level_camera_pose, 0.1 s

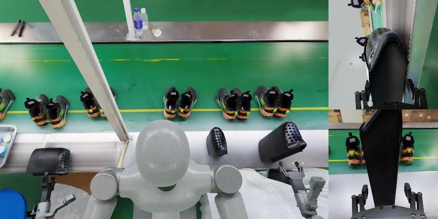R 614 954 203, 3 22 97, 100 -5 -2, 69. L -618 1112 170, -17 17 97, -1 98 -18, 69. Camera 1185, 1 88 47, 100 -1 0
R653739301503522597600495498069 L346778292483517597499598482069

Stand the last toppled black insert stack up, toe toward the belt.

R653738301503522597600495498070 L345778294483515597499599485070
